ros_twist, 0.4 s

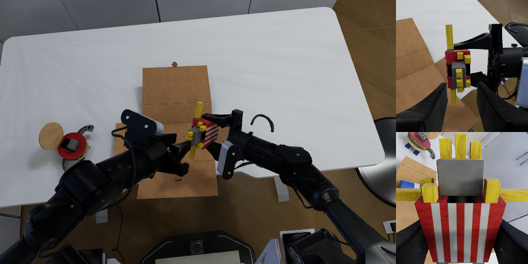R 284 -53 197, 55 78 -31, 68 -20 70, 60. L 230 11 275, 49 -60 -63, -56 -77 30, 33. Camera 31 -22 854, 36 -2 -93, -7 -100 -1

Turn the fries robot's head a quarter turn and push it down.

right_twist: {linear: {x: 0.001, y: -0.001, z: 0.000}, angular: {x: 0.00, y: 0.00, z: 0.00}}
right_gripper: {position: 0.020}
left_twist: {linear: {x: 0.002, y: -0.002, z: -0.001}, angular: {x: 0.00, y: 0.00, z: 0.00}}
left_gripper: {position: 0.034}
